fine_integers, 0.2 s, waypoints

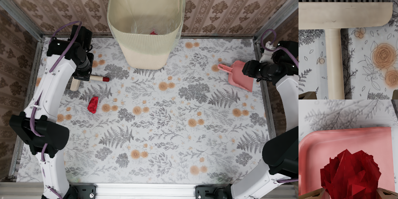R 529 -467 87, 47 -13 -88, -26 -97 1, 35. L 522 271 95, 22 24 -95, 97 -12 19, 57. Camera 214 -14 750, 25 0 -97, 1 -100 0
52886,-46651,8698,29508,-3822,7600,3520,52211,27093,9483,-22741,-20582,-5091,5654

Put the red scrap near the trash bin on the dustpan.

52940,-46658,8355,29457,-3791,7841,0,51753,27338,7835,-22687,-20251,-4505,5038
